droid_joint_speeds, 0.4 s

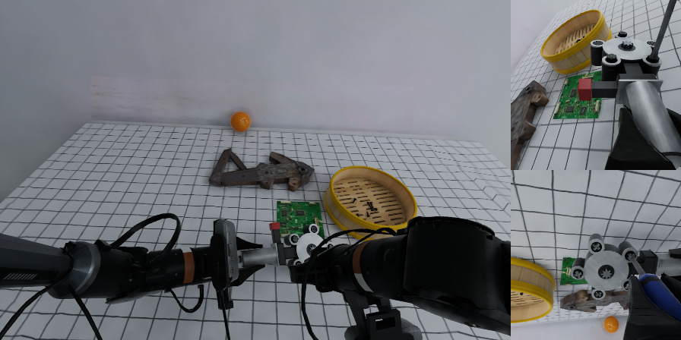R joints 60 73 -53 -23 57 -116, 192 -83 150, 43 20 -88, -19 97 13, 20. L joints -32 95 -25 44 -49 13, 237 13 89, 35 -85 -39, -87 -14 -46, 29. Camera 23 30 512, 74 -2 -68, 1 -100 4

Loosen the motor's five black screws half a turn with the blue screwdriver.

[0.04, -0.06, -0.06, 0.03, 0.12, 0.06, 1.00, 0.00, 0.00, 0.00, 0.01, -0.01, -0.01, 1.00]
